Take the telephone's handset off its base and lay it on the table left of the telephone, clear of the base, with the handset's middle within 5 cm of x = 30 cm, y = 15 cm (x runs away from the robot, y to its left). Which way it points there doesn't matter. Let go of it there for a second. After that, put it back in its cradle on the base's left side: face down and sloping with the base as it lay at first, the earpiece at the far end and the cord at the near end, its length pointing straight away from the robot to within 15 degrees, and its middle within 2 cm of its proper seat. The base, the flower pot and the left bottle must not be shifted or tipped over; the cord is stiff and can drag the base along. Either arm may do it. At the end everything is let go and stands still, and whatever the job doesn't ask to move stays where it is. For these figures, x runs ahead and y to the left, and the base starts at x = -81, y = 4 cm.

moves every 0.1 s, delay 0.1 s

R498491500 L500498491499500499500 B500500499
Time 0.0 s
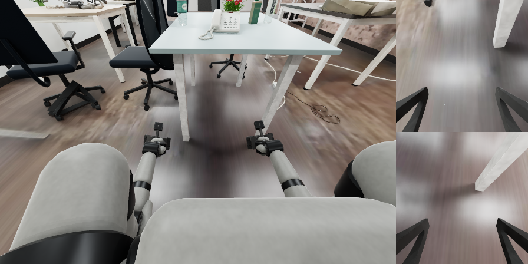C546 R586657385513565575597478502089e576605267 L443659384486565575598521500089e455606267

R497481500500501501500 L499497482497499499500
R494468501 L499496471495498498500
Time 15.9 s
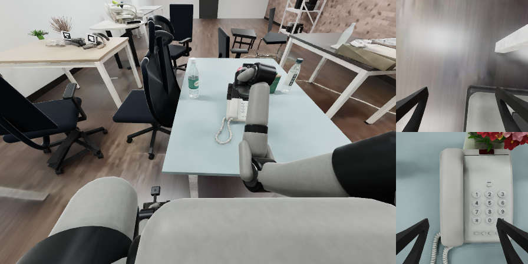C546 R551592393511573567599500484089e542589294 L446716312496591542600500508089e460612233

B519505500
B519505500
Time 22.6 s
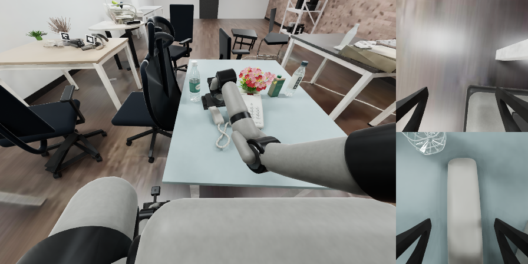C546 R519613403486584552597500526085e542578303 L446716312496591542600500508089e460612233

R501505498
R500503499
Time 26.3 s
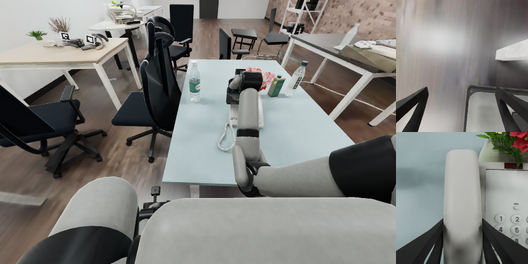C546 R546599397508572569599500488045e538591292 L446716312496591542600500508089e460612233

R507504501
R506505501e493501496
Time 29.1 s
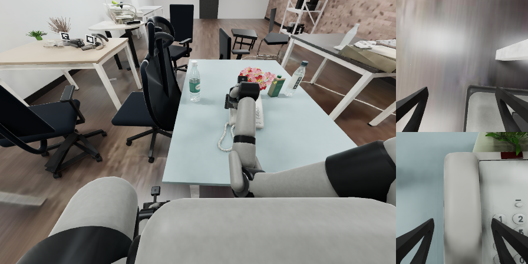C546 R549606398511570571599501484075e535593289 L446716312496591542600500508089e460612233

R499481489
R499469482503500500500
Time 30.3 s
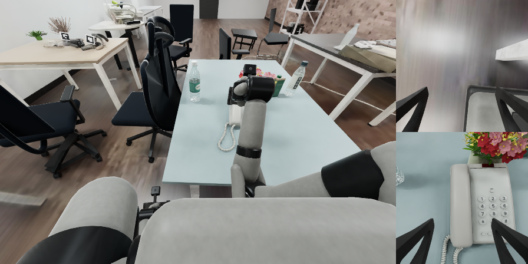C546 R547586381513561578599500483075e535598282 L446716312496591542600500508089e460612233

hold
hold
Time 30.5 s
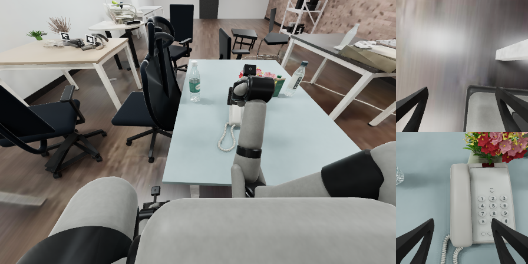C546 R547586381513561578599500483075e535598282 L446716312496591542600500508089e460612233

hold
hold
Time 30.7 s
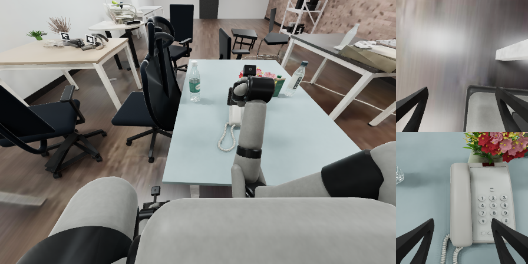C546 R547587380513561578599500484075e536598281 L446716312496591542600500508089e460612233

hold
hold
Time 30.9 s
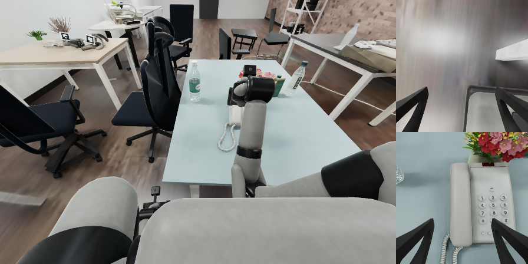C546 R547587380513561578599500484075e536598281 L446716312496591542600500508089e460612233

hold
hold
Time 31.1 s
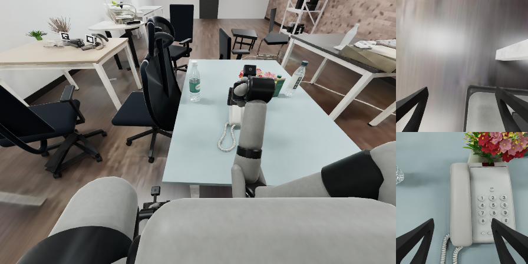C546 R547587380513561578599500484075e536599281 L446716312496591542600500508089e460612233

hold
hold
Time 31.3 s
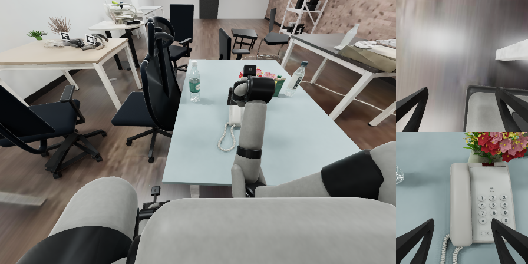C546 R547587380513561578599500484075e536599281 L446716312496591542600500508089e460612233

hold
hold
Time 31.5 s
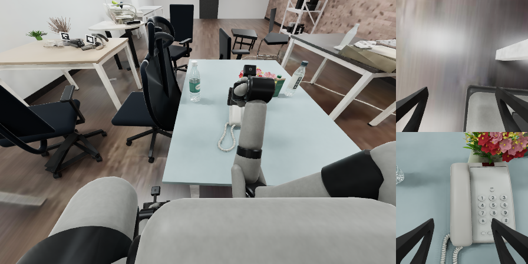C546 R547587380513561578599500484075e536599281 L446716312496591542600500508089e460612233

hold
hold
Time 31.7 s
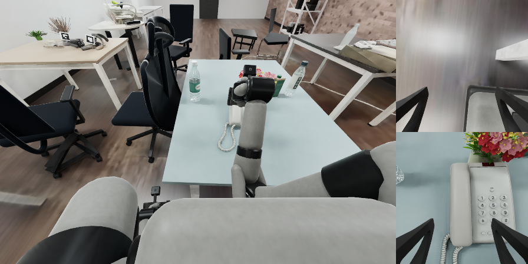C546 R547587380513561578599500484075e536599281 L446716312496591542600500508089e460612233

done
